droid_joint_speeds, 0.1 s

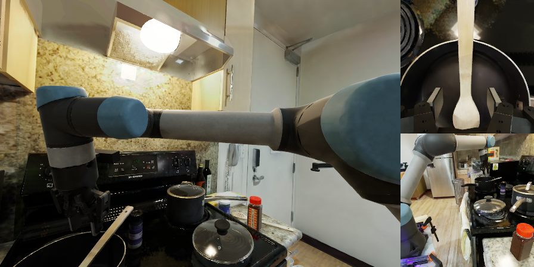R joints -138 -49 48 -89 -103 92, 514 577 225, 15 -17 -97, -76 -65 0, 50. Camera 69 591 441, 81 -59 1, -59 -80 4

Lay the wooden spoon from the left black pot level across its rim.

[-0.07, 0.07, 0.58, -0.67, 0.00, -0.07, 0.41]
